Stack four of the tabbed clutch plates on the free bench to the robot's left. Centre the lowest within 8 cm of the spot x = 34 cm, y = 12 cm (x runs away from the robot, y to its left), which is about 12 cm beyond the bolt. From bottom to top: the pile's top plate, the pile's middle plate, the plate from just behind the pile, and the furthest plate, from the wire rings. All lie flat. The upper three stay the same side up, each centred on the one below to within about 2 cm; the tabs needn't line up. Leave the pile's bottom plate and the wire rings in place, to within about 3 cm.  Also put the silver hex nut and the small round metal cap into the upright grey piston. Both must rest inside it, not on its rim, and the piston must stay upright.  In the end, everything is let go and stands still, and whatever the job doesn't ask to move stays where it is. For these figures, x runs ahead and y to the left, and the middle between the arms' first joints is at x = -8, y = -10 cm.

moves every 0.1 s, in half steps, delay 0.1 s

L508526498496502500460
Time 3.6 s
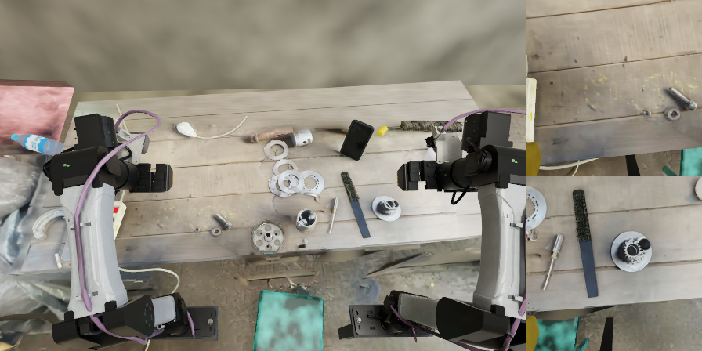C558 R594650339499589545600502500094 L426649340500589546600500500094

L517554496493504500460
L524578492487506501460
L529578492491506503480
L525562497496504502489
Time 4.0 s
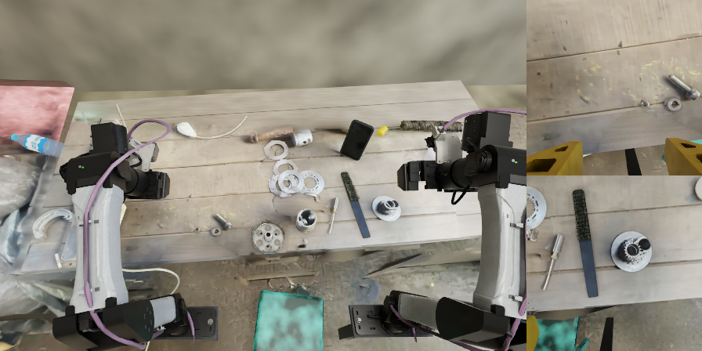C558 R594650339499589545600502500094 L428659339502592539600499497041

L523560498498502503500
L522562500496502502500
L522566500496502502500
L523570501494502501500
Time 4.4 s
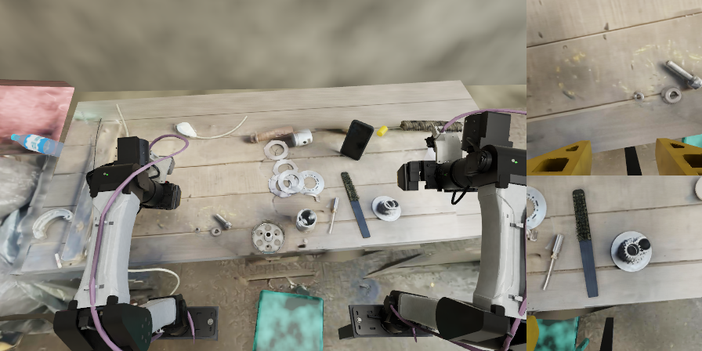C558 R594650339499589545600502500094 L433670337503594534600499493036

L524570499494502501500
L524566499494502501500
L523570501494502501500
L521576501493502503500
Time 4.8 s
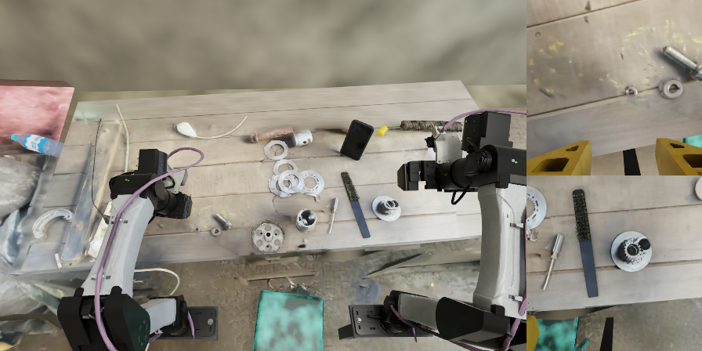C558 R594650339499589545600502500094 L437683336504596528599499489036

L519578500492502502500
L513582501490502501500
L509576504492502502500
L507568504492502502500
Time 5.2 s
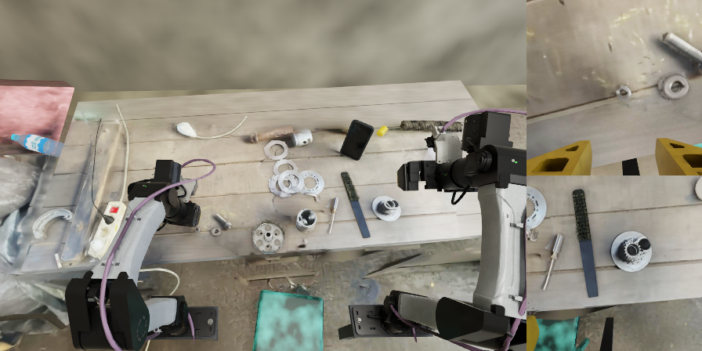C558 R594650339499589545600502500094 L440698335504598521599499486036

L507554504494502501500
L504542505
L501536503
L500532500
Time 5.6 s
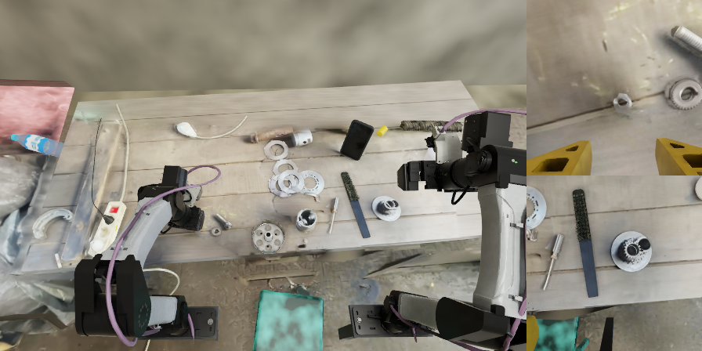C558 R594650339499589545600502500094 L441706335504598519599499485036

L501530498
L500526496
L500524496
L500524496
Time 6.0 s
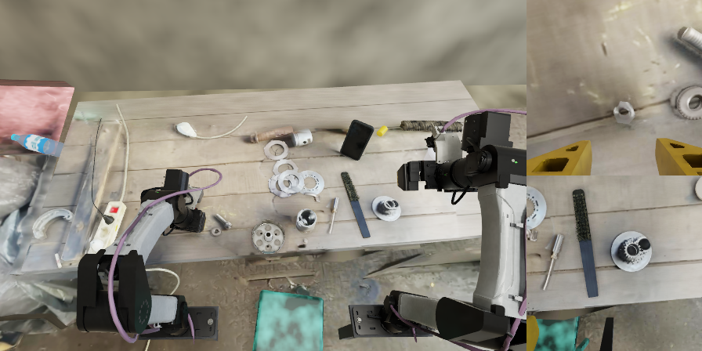C558 R594650339499589545600502500094 L441710336504598520599499485036

L502524494
L500520493
L500514493
L500510493
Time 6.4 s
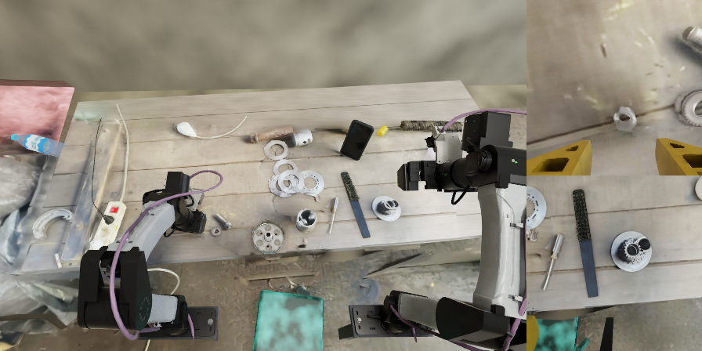C558 R594650339499589545600502500094 L441713336504598520599499485036

L501508491
L500508488494500501500
L500508488493500500500
L500508488493500500500
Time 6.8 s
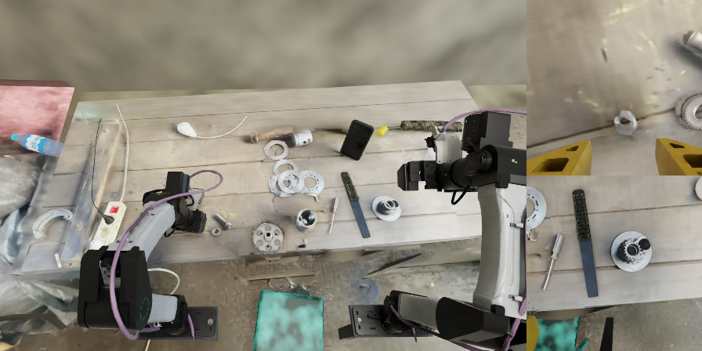C558 R594650339499589545600502500094 L441713337504598521599500485036

L500508488493500500500
L500506488494500501500
L500506488
L500506488
L500506488
L500506488
L500506488
L502520489494484501500
L505532489496468500500
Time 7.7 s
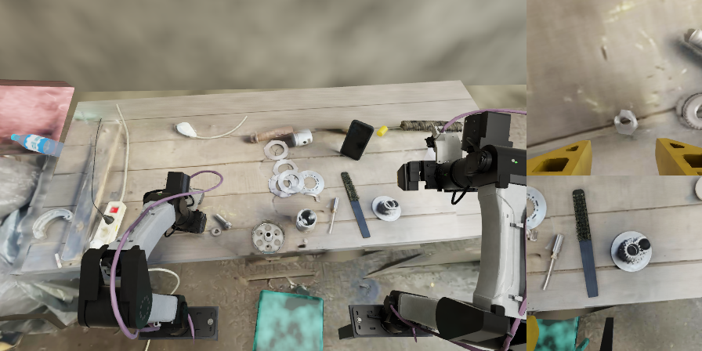C558 R594650339499589545600502500094 L441713337504598520599500485036

L505542492496456500500
L503540495498452499500
L501528503502458501500
L498522506504470500500
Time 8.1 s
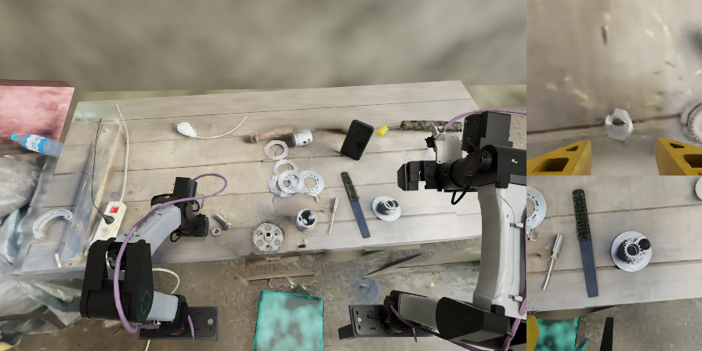C558 R594650339499589545600502500094 L442720334500599517600500501036

L498518506503480502500
L498520503502488501500
L497520501500494500500
L497520501
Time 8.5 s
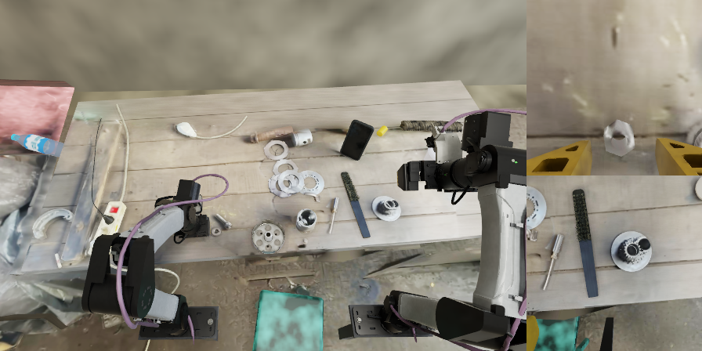C558 R594650339499589545600502500094 L442723335498598518599500510036

L497520501
L497514501
L498508499
L499508497
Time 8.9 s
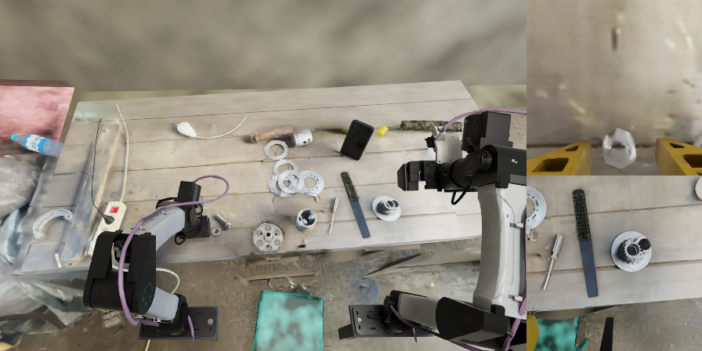C558 R594650339499589545600502500094 L442724335498598519599500511036

L499508497
L498508496
L498508496
L499508494
L499508494
L499508494
L499508494
L499508494
L497508493
L497508493
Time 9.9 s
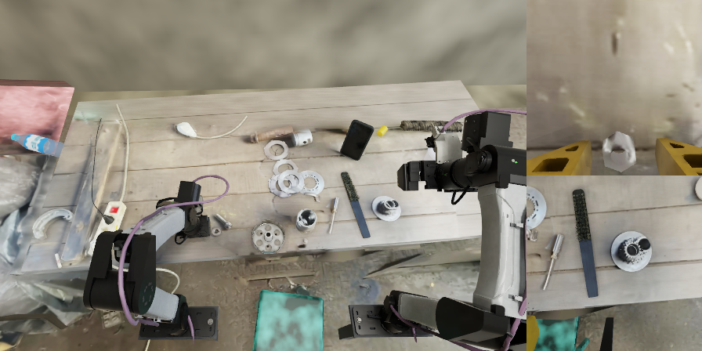C558 R594650339499589545600502500094 L442724335498598520599499511036

L499510494497498501493
L500512493497498501493
L502512494497500501467
L501512491496500500470
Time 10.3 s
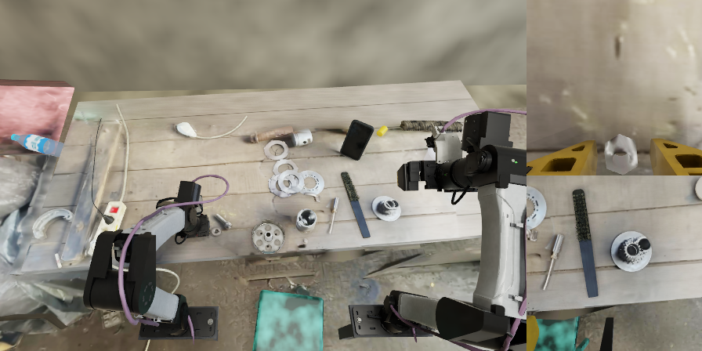C558 R594650339499589545600502500094 L442724336498598521599500512023

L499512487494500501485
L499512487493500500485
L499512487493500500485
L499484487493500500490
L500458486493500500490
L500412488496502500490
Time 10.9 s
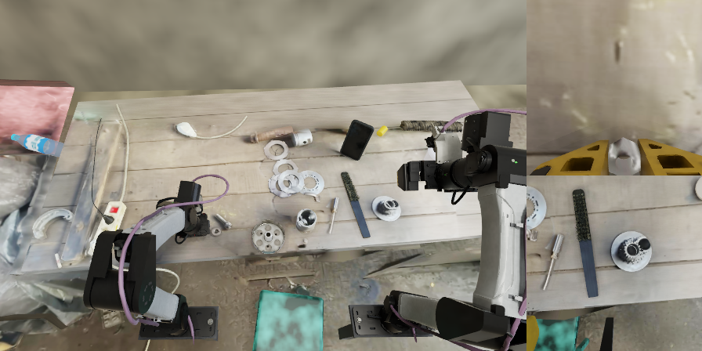C558 R594650339499589545600502500094 L442724336498598520599500512015

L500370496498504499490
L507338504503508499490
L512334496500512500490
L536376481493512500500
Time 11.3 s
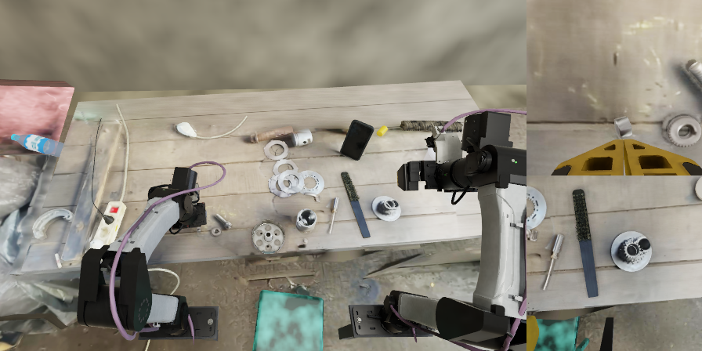C558 R594650339499589545600502500094 L442706339498597523599500512000

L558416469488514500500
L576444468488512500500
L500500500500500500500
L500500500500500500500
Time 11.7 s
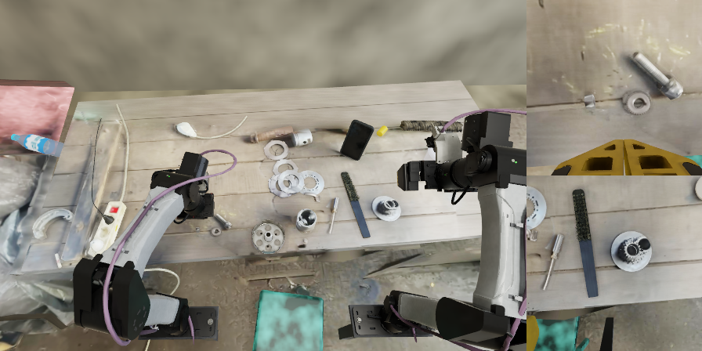C558 R594650339499589545600502500094 L452694338501598521600499502000

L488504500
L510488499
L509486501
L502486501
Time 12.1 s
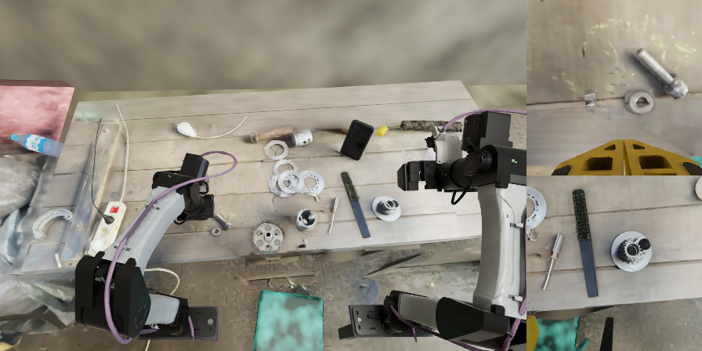C558 R594650339499589545600502500094 L451696337499598519600500504000

L502486501
L493512500503500499514
L483536496503498499512
L475560494501498498521
L472564499503496499512
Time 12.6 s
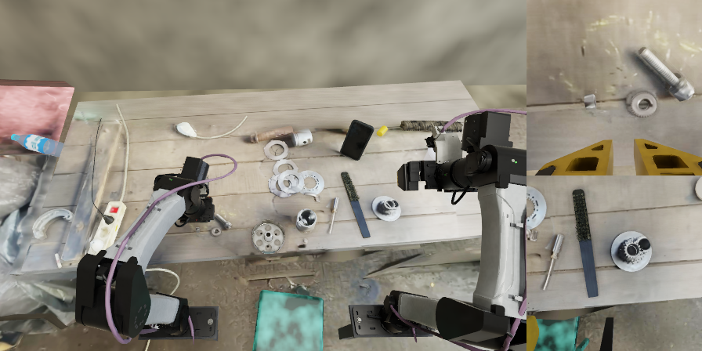C558 R594650339499589545600502500094 L449701336499598518600500505014

L474560507508498498519
L479556515508500498513
L485536516508500498507
L494528520511502498500
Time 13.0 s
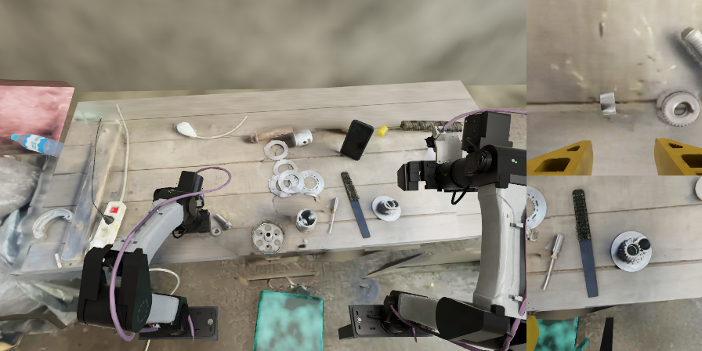C558 R594650339499589545600502500094 L445712333498599515600501509035

L501524520511504498500
L501526513508504498500
L501520513506504499500
L501514513506504499500
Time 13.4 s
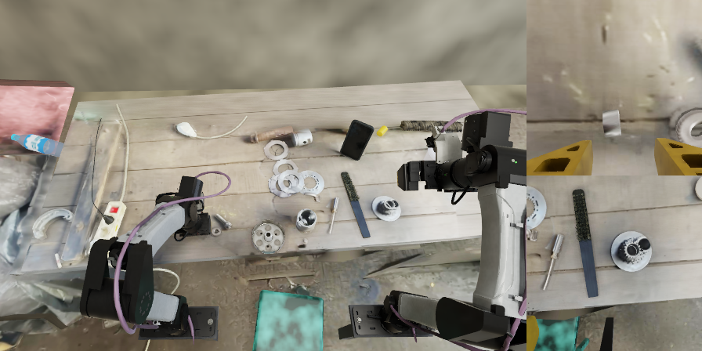C558 R594650339499589545600502500094 L444719334498599517600501509035

L501508513507504497500
L501510510506504499500
L502510508
L500512507
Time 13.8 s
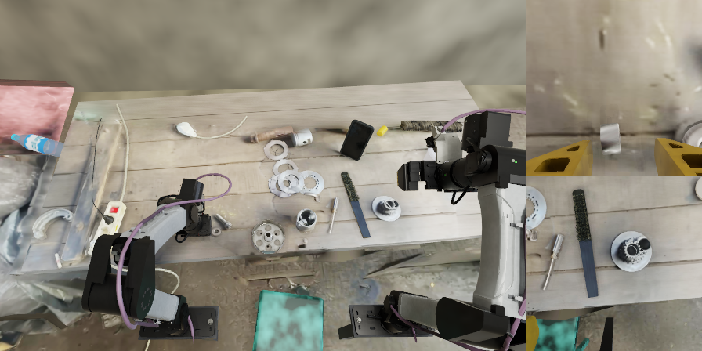C558 R594650339499589545600502500094 L444722335498598518600500509035

L501510506
L501504506
L503498507
L502494508
